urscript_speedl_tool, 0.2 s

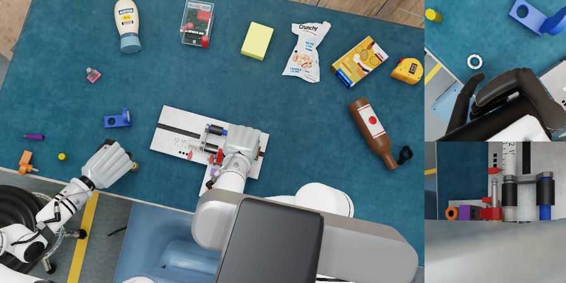R 49 1037 170, -40 91 -14, 26 26 93, 15, tips -30 86 132, -34 115 131, -30 80 72, -46 83 67, -64 89 60. L -269 1048 160, -10 98 15, 81 -1 58, 33, tips 34 77 135, 39 125 133, 32 81 71, 49 85 65, 65 90 57. Camera 1125, 0 98 19, 100 0 0

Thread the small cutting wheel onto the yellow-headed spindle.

speedl(in_tool([0.000, 0.000, 0.000, 0.00, 0.00, 0.00]), a=5) # right
rq_move(255) # right
set_thumb([0.000, 0.000, 0.000]) # right
set_index([0.000, 0.000, 0.000]) # right
set_middle([0.000, 0.000, 0.000]) # right
set_ring([0.000, 0.000, 0.000]) # right
set_little([0.000, 0.000, 0.000]) # right
speedl(in_tool([-0.004, 0.004, 0.003, 0.01, 0.01, 0.02]), a=5) # left
rq_move(152) # left
set_thumb([0.000, 0.000, 0.000]) # left
set_index([0.000, 0.000, 0.000]) # left
set_middle([0.000, 0.000, 0.000]) # left
set_ring([0.000, 0.000, 0.000]) # left
set_little([0.000, 0.000, 0.000]) # left
